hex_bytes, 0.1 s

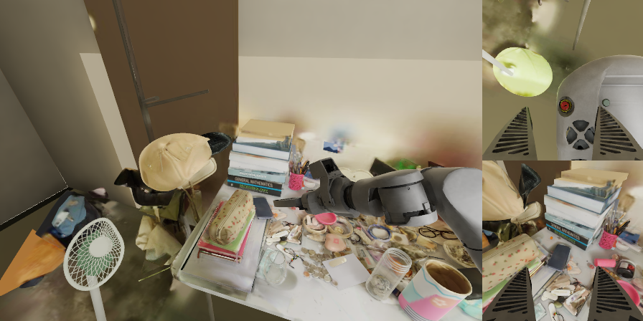R 171 431 486, -29 65 71, 92 0 38, 119. L -228 901 114, -1 98 18, 100 0 1, 119. Base. Camera 645, 0 51 86, 100 0 0

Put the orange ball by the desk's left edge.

80080080080080080002180080080080080080001F83D7ED809
